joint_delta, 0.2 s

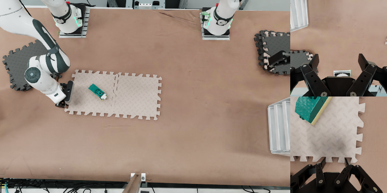R joints -1 28 8 -126 -8 155 -75, 548 -457 12, 0 0 -100, 100 -4 0, 73. L joints -12 -1 15 -97 0 95 6, 549 547 442, -3 -1 -100, -4 -100 1, 88. Camera 872 45 1041, -32 -2 -95, -2 100 -1

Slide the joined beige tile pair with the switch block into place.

R502527499540498487490460
